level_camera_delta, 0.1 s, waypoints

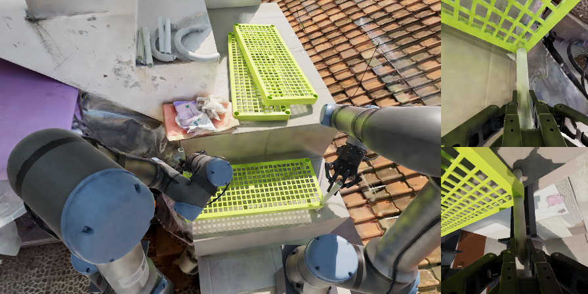R 403 852 400, -41 62 -66, 86 2 -51, 18. L -141 839 522, -45 69 56, -78 0 -63, 19. Camera 1019, 0 82 57, 100 0 0

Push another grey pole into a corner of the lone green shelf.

R500500500499500500513 L500501500500500500482
